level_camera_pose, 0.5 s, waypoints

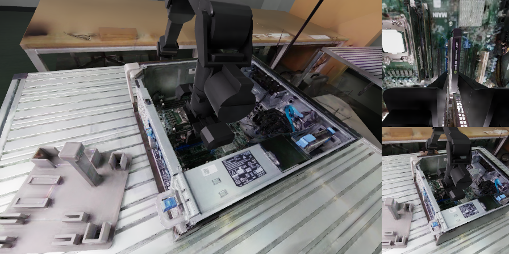R 59 307 251, 2 100 0, 41 -1 -91, 12. Camera 398, 11 75 65, 99 -14 0
R515577313502600500541499409012

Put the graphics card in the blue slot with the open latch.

R515579313502600500541500409000
